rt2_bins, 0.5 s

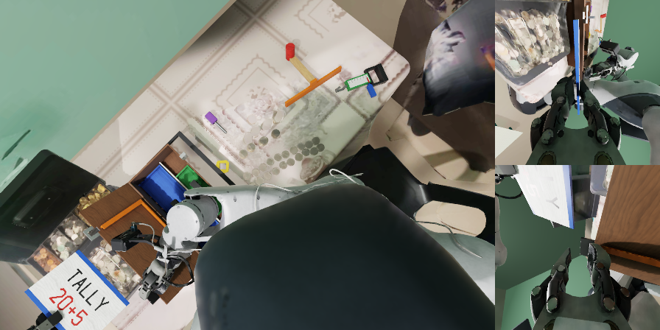R 107 294 210, -52 71 -47, 23 -42 -88, 31. L 122 487 255, 41 -76 -50, 23 -44 87, 5. Camera 190 20 1054, 15 -5 -99, -32 -95 0

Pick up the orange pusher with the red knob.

0 128 132 116 129 126 129 174 128 128 128 128 128 128 255
